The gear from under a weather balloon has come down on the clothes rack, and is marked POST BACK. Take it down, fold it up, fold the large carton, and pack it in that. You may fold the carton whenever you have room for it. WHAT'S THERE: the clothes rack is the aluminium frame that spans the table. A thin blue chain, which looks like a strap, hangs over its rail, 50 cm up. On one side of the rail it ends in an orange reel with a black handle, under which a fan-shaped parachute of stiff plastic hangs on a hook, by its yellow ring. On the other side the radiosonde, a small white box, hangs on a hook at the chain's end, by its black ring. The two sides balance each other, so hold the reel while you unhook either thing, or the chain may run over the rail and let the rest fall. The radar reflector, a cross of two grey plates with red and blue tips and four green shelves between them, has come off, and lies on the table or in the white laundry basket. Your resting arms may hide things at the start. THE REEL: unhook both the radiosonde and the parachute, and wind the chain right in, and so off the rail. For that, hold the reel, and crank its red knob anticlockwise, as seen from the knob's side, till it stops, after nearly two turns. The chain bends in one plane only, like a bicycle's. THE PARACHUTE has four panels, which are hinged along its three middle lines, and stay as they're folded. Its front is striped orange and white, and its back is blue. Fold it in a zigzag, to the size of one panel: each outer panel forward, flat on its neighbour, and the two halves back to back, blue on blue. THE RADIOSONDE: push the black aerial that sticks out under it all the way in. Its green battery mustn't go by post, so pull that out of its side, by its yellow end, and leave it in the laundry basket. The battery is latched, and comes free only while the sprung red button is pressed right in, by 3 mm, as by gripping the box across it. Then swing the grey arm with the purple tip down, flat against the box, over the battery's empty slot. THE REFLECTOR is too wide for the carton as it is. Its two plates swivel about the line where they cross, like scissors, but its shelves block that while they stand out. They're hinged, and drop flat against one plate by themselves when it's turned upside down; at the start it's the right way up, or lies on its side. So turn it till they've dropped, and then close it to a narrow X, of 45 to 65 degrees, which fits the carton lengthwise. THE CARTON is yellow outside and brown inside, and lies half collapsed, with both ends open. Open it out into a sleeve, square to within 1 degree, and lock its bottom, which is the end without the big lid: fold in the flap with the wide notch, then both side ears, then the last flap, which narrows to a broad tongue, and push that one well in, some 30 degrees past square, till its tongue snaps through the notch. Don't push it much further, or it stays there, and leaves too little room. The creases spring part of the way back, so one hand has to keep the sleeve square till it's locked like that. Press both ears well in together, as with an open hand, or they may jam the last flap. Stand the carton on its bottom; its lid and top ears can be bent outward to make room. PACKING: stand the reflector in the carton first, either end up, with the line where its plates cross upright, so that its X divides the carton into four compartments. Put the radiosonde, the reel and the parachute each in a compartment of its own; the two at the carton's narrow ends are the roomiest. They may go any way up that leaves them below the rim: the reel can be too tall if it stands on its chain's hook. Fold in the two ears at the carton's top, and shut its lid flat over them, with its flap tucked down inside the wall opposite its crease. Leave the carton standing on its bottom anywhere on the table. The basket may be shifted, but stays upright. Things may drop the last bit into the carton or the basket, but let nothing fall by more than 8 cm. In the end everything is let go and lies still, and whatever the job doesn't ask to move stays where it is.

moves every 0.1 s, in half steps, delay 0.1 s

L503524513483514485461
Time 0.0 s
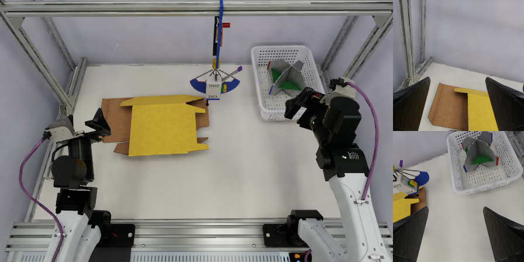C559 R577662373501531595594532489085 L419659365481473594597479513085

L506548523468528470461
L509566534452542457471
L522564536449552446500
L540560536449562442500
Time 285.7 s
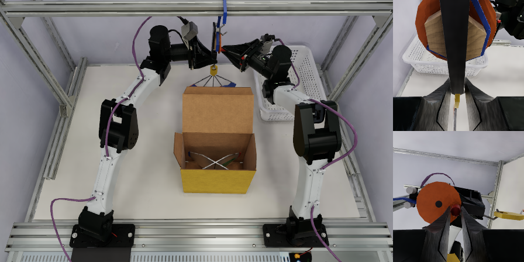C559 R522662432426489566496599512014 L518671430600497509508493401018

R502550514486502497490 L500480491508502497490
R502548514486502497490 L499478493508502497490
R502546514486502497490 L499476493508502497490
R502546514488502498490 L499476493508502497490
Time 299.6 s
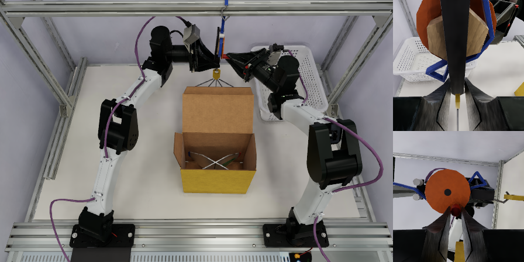C559 R524656417433492573497600509014 L521669422600496496496500400018

R486510470495484497490 L483506541494480499490
R486510470495484497490 L484506539494480499490
R486510470495482497490 L484506539494478499490
R486510470495482497490 L484506539494480499490
R486510470495482497490 L484506539494480499490
R490524497496488495490 L488496528493480496490
R493538523498492495490 L493488517492482494490
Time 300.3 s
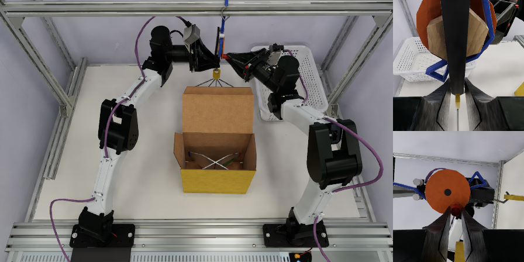C559 R525656417433492573497600509014 L521669422600496495495500400018

R494544537499494493490 L494482512492482494490
R493544548501492494490 L494478511492480494490
R491538547503490495490 L497464501497484494490
R494528551505488494490 L502452492501486494490
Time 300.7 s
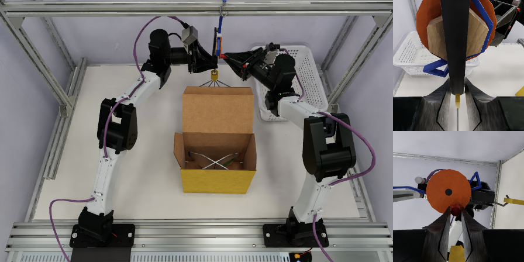C559 R523660421431492572497600509014 L519673426600496503502493400018

R497520555507488495490 L507442481503490495490
R499510554510490494490 L512434472505494494490
R504502554509492496490 L517430464507498495490
R505496552509494496490 L520434456507502495490
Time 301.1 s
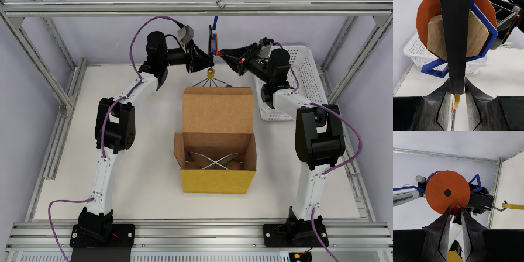C559 R520662428426490566497599511014 L515674430599496514514488402018

R508494554509496496490 L524442454508506497490
R509492556508498497490 L528450451508508497490
R513490558508498497490 L529458448505510498490
R513484558507498499490 L532466447503512499490
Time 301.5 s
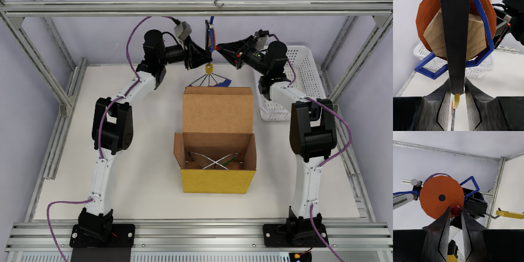C559 R517661434422488561497599515014 L514671433597495522522488403018

R514476557509500500490 L532470447502514501490
R515468553509500500490 L534472448500514500490
R516464547509500500490 L534476448499514502490
R519468537509502500490 L533478445499516502490
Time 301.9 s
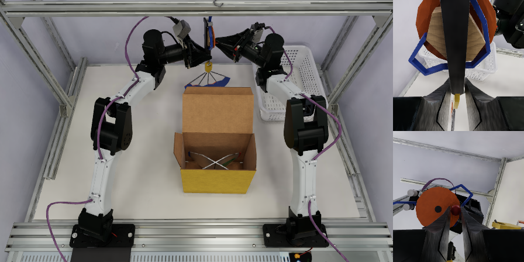C559 R515660440419487558496598517014 L513670434596494527526488404018

R522466532509504500490 L534484443499518502490
R524468528510504503490 L535490441498520504490
R524464528512506504490 L536492440498520504490
R526466525512506504490 L536492440496520503490
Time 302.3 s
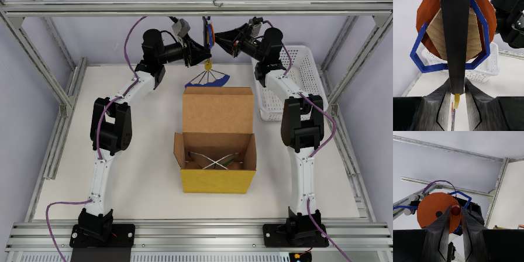C559 R514658443418486555496598519014 L513669435595493529528488405018

R527464521512508504490 L537494438498522504490
R527456521514508503490 L538494439498522504490
R529452522514508503490 L538494439498524504490
R530452520514508503490 L538494439498524504490
